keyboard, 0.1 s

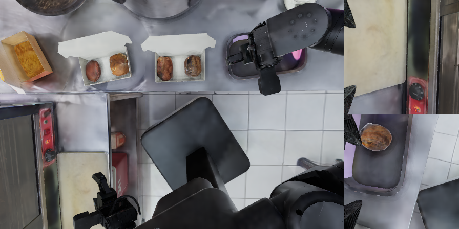R 224 764 111, 10 100 1, -96 10 -27, 91. L -363 781 -388, -69 72 8, 3 -8 100, 94. Camera 875, -5 99 -12, 100 5 0

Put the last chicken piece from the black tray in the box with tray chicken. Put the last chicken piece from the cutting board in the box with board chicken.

R> d16 f1 w5 q1 j1 L> a4 f2 s26 k1 q4
